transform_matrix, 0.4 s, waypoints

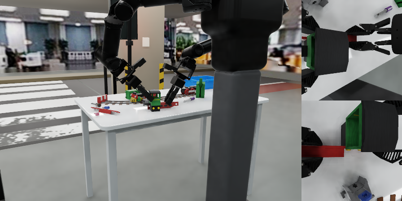R 336 151 36, 12 47 -87, 97 -25 0, 22. L 328 257 74, -18 -69 -70, -97 26 0, 62. Camera -729 828 344, 86 -46 -23, -47 -88 0
right matrix: 0.223 0.967 0.120 0.336 0.845 -0.253 0.472 0.151 0.487 -0.003 -0.873 0.036; gripper: 0.022
left matrix: -0.182 -0.966 -0.184 0.328 -0.678 0.259 -0.688 0.257 0.712 0.000 -0.702 0.074; gripper: 0.062

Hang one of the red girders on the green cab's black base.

right matrix: 0.219 0.968 0.125 0.335 0.840 -0.252 0.480 0.144 0.496 0.000 -0.868 0.035; gripper: 0.000
left matrix: -0.182 -0.967 -0.180 0.329 -0.679 0.256 -0.688 0.258 0.711 -0.003 -0.703 0.074; gripper: 0.021
